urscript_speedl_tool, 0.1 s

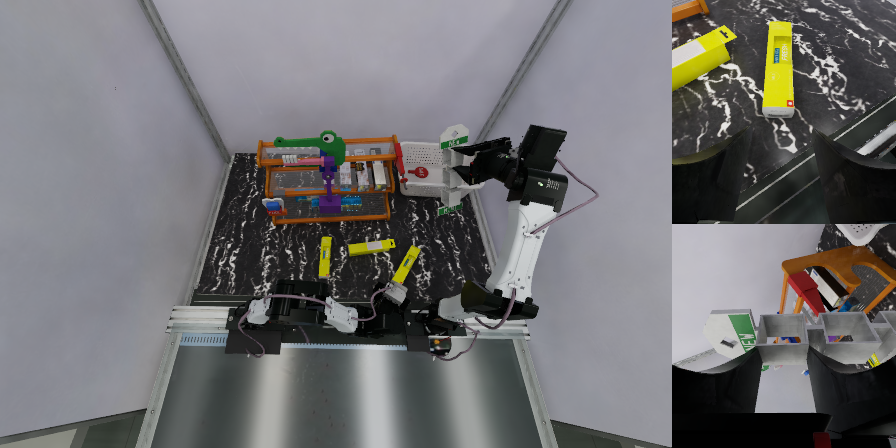R 314 523 494, -24 49 84, 17 87 -46, 47. L 195 928 252, 53 26 81, 83 -1 -55, 65. Camera 975, -1 87 49, 100 1 0

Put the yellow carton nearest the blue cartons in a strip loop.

speedl(in_tool([0.000, 0.000, 0.000, 0.00, 0.00, 0.00]), a=5) # right
rq_move(253) # right
speedl(in_tool([-0.011, 0.000, 0.108, -0.10, 0.02, 0.07]), a=5) # left
rq_move(54) # left
